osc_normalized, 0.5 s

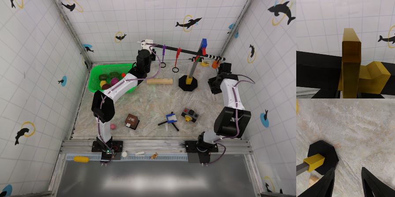R 347 -392 167, 41 -11 -91, -89 -29 -36, 36. L 523 25 373, 100 -9 1, -9 -99 -5, 13. Camera -177 1 945, 50 4 -87, 1 -100 -4

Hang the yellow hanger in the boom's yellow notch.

[0.000, 0.000, 0.000, 0.000, 0.000, 0.000, 0.25, -0.002, -0.028, -0.051, -0.043, 0.023, 0.011, 1.00]
